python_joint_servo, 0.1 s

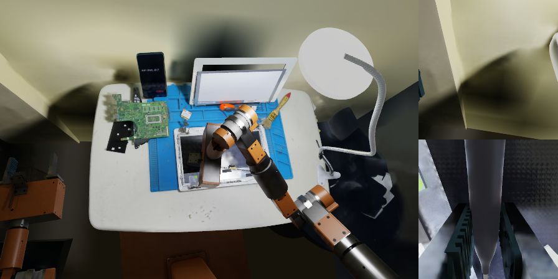R joints 138 -100 -119 -75 18 121 -40, 409 -70 22, -1 0 -100, 97 -24 -1, 14. L joints -65 -90 103 -130 22 37 -18, 466 385 84, 94 -1 -34, 0 -100 3, 88. Camera 286 59 806, 24 -19 -95, -16 -98 15
right.servo_j([2.401, -1.747, -2.084, -1.313, 0.308, 2.114, -0.691])
right.gripper.move(0.014)
left.servo_j([-1.136, -1.563, 1.805, -2.275, 0.379, 0.646, -0.323])
left.gripper.move(0.088)

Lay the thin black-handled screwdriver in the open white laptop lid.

right.gripper.move(0.000)
